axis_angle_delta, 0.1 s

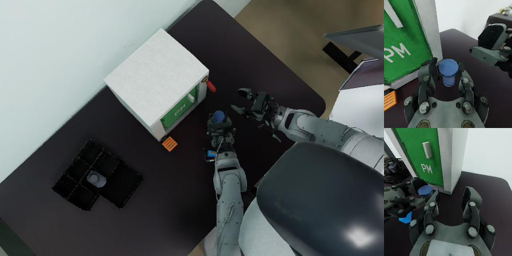R 381 -220 163, 94 34 -10, 34 -94 0, 54. L 385 -139 132, 79 -59 -19, -60 -80 1, 45. Camera 253 126 1334, 14 -13 -98, -70 -71 0

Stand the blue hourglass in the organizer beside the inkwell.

right position: 0.0 0.0 0.0; gripper: 5.5
left position: 0.7 3.6 -0.1; rotation: -0.80 -0.16 0.58 3.6; gripper: 3.8
